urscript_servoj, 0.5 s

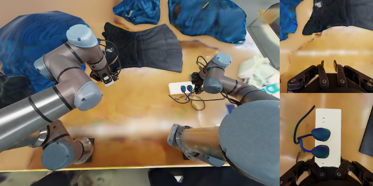R joints 64 -91 133 -132 -90 60, 404 -408 73, 0 0 -100, 100 8 0, 81. L joints 43 -102 116 -105 -89 -228, 369 162 233, 2 -1 -100, 2 -100 1, 39. Camera 77 -8 764, 38 -2 -92, -2 -100 1
servoj([1.1164, -1.5896, 2.3203, -2.3019, -1.5638, 1.0503]) # right
rq_move(18) # right
servoj([0.7441, -1.7824, 2.0246, -1.8385, -1.5569, -3.9732]) # left
rq_move(141) # left

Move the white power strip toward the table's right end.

servoj([0.7824, -1.4516, 2.1875, -2.3049, -1.5645, 0.7169]) # right
rq_move(137) # right
